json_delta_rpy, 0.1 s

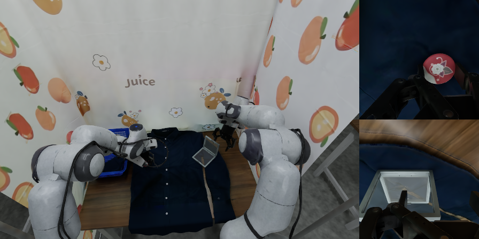R 578 -331 88, -29 34 -89, -76 -65 0, 88. L 555 140 14, 0 0 -100, 57 82 0, 47. Camera -118 -60 1069, 70 -3 -71, -7 -100 -3

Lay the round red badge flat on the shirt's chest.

{"left": {"grip": 0.15}}
